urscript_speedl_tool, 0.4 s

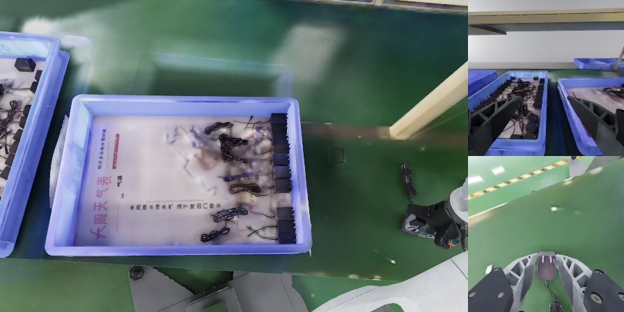R 524 822 113, -7 99 -16, -91 0 42, 32. L -515 607 36, 1 25 97, 100 2 -1, 79. Camera 868, 5 93 35, 100 -5 0

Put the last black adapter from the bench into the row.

speedl(in_tool([0.000, -0.002, 0.001, 0.00, 0.02, -0.01]), a=5) # right
rq_move(229) # right
speedl(in_tool([0.000, 0.000, 0.000, 0.00, 0.00, 0.00]), a=5) # left
rq_move(0) # left
